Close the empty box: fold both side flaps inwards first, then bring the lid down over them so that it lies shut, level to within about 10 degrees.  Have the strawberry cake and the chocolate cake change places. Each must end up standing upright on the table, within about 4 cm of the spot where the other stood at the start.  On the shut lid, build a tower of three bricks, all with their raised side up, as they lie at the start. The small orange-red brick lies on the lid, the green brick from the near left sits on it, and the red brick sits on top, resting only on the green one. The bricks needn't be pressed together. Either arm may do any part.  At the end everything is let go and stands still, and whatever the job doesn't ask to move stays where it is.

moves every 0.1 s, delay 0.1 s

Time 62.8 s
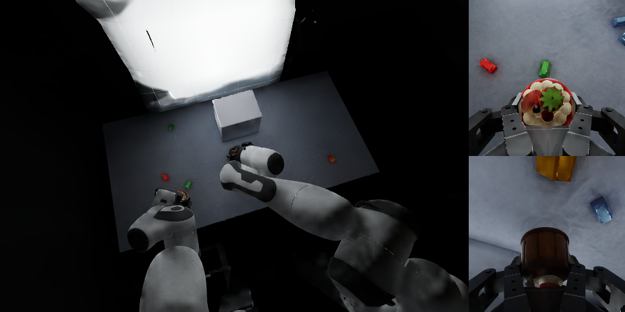C572 R493737331457581541434503425044e569623236 L444731279511588546597501475053e487594193

R456498495497500502490
R456498496497500501490
R456499496
R455500496
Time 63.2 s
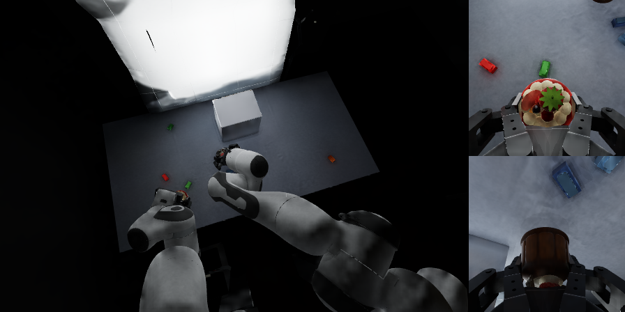C572 R479736328456581540435502424044e562629230 L444731279511588546597501475053e487594194

R455500496
R457501497
R457501501
R457501506
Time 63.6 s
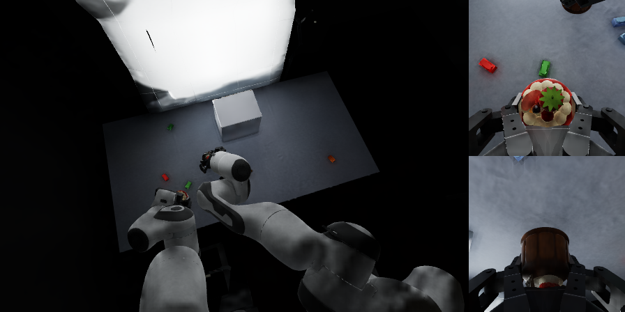C572 R464735324456580540435502424044e555636225 L444731279511588546597501475053e487594194

R460501509497500500490
R472503526
R485504540
R495505549497501500490
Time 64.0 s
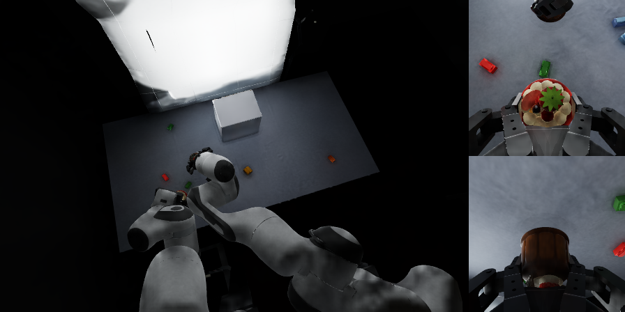C572 R452735325455580539436502423044e552646225 L444731279511588546597501475053e487594194

R502504543497502500490
R504510536497502501490
R504514528497502501490
R504516522496501500490
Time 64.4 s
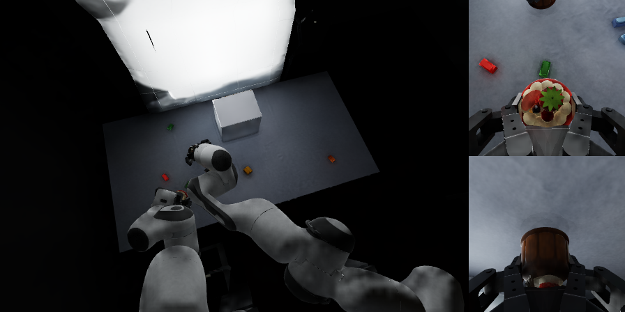C572 R451737334455580540436503423044e553654230 L444731279511588546597501475053e487594194

R504512517496501500490
R505509515496501501490
R506507514496502501490
R507506513496502501490
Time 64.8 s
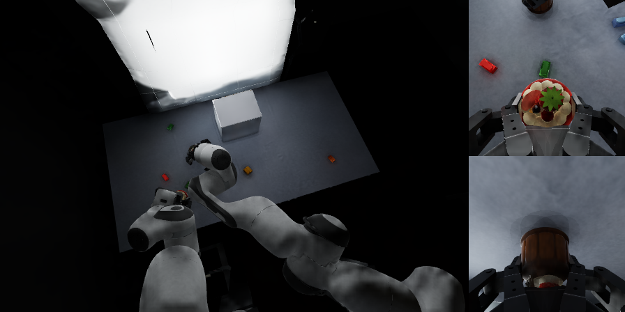C572 R450742336455580540437503423044e554661232 L444731279511588546597501475053e487594194

R508506512496502501490
R509506512496502500490
R509506512496502501490
R509505512496502501490
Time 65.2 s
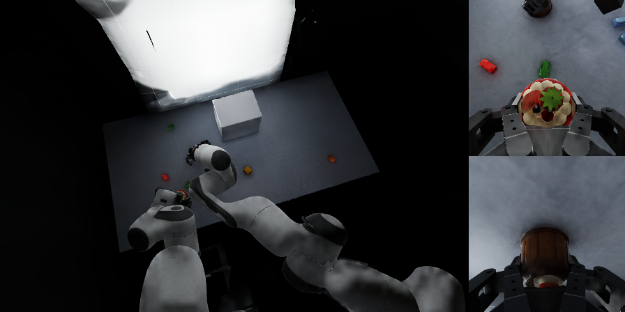C572 R450744336455580539437503423044e554663233 L444731279511588546597501475053e487594194

R510504512496502501490
R510503512496502500490
R510503512496503500490
R511502511496503500490
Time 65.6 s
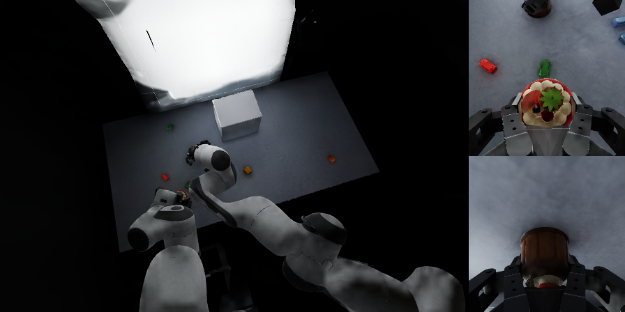C572 R450745336455580540437503423044e554664233 L444731279511588546597501475053e487594194

R511502511496502500490
R511502511496502500490
R511502510496502500490
R509503508497501500490
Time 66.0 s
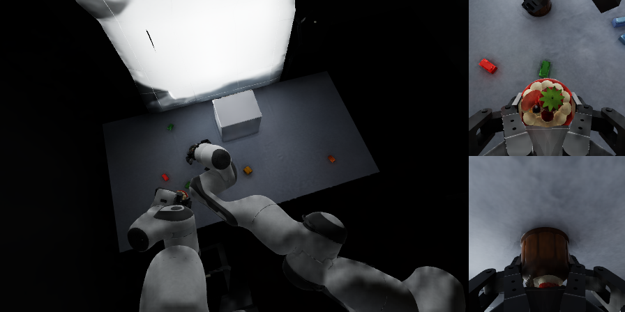C572 R451745338455580539436501423044e555665234 L444731279511588546597501475053e487594194

R506503504
R503504499
R500503497
R499502496
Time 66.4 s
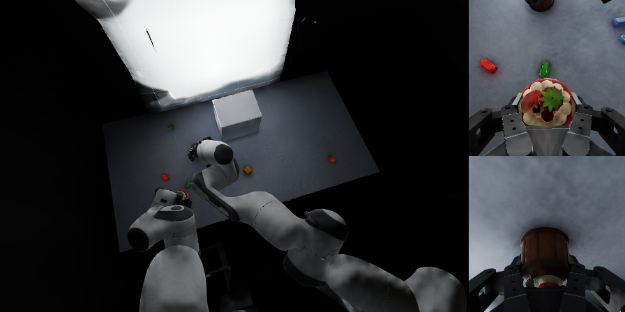C572 R452745340455581538435500424044e556665236 L444731279511588546597501475053e487594194

R499502496
R499501496
R499501496
R499501499500500500540
R500501502500500500540
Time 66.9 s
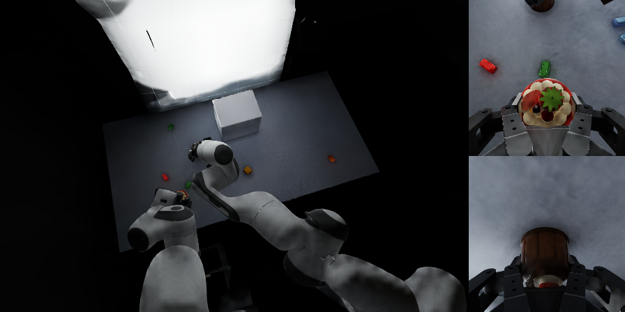C572 R452745340456581538435500424044e556665236 L444731279511588546597501475053e487594194

R500501503500500500540
R499499503500500500534
R502481501501500501525
R507465499501500501517
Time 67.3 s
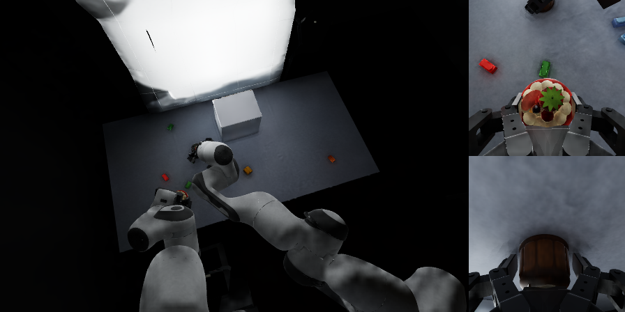C572 R453747339456582537435500424072e556665236 L444731279511588546597501475053e487594194

R510454496501500501508
R514443490
R516437484
R517442481
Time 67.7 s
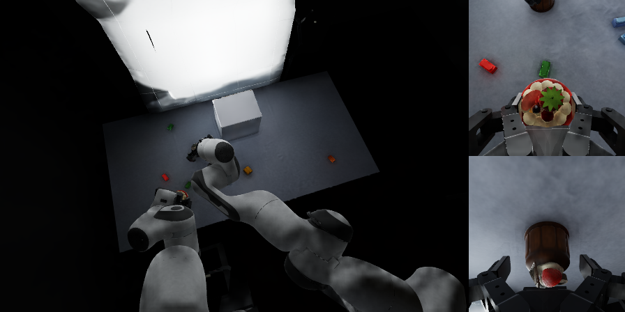C572 R454738339456582537436500423085e555656234 L444731279511588546597501475053e487594194

R514454468
R511466458499502500500
R509475453
R521478456499502499500
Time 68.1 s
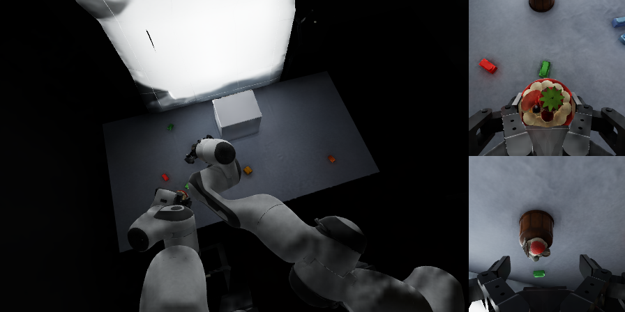C572 R454729329456583535437499422085e555642228 L444731279511588546597501475053e487594194

R536478463499503498500
R542478474499504498500
R552476483500503499500
R558474489500503499500
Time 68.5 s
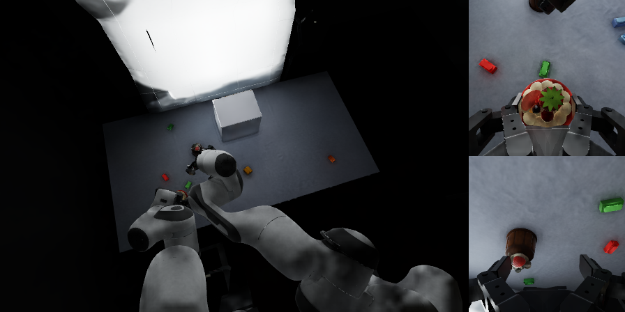C572 R459728320459585533437499422085e556633222 L444731279511588546597501475053e487594194

R562474491
R552476491500502500500
R551476489499502501500
R551476488499502501500
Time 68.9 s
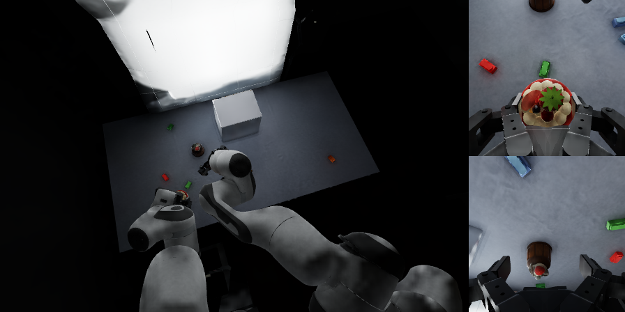C572 R472725319462586533436501423085e560623220 L444731279511588546597501475053e487594194

R555475489
R548477491500502501500
R550477491 L513499507
R551476491499502501500 L526499514
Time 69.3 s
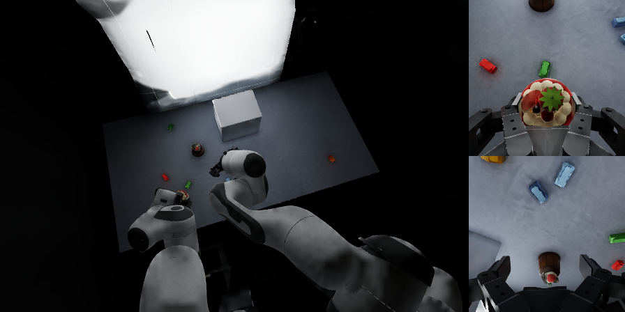C572 R484723317464588531436501423085e566614219 L444731280511588546597501475053e487594194

R556476491 L538499520
R548478492 L534499518
R550477492500502502500 L535500518
R551477491500502501500 L535501518
